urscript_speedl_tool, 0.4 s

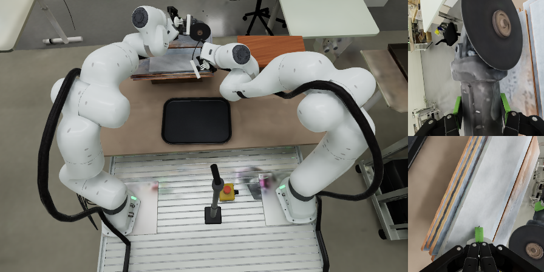R -20 888 811, -42 70 58, -41 -71 57, 0. L -135 827 974, 30 68 67, -3 71 -71, 61. Camera 1069, -1 91 42, 100 2 0

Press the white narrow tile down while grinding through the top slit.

speedl(in_tool([-0.019, 0.023, -0.041, 0.01, -0.01, 0.02]), a=5) # right
rq_move(255) # right
speedl(in_tool([-0.137, 0.001, -0.060, 0.03, -0.06, -0.06]), a=5) # left
rq_move(194) # left
